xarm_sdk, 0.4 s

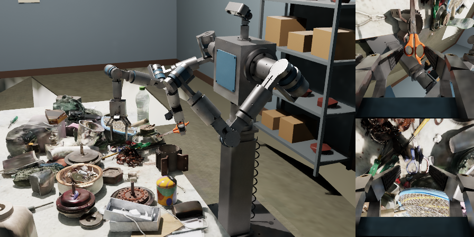R 564 -294 72, 1 -1 -100, 92 -38 1, 69. L 365 125 262, -34 -59 -73, 2 -78 62, 54. Camera 941 1680 909, -32 -88 -34, -94 34 0
right.set_servo_cartesian([563.6, -294.1, 72.4, 179.4, 0.4, 67.4])
right.set_gripper_position(626)
left.set_servo_cartesian([365.1, 125.0, 261.6, 139.8, 16.2, -11.5])
left.set_gripper_position(494)

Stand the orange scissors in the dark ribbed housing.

right.set_servo_cartesian([563.6, -294.0, 72.5, 179.4, 0.3, 67.4])
right.set_gripper_position(632)
left.set_servo_cartesian([364.0, 49.7, 267.3, 141.4, 48.0, 13.0])
left.set_gripper_position(122)
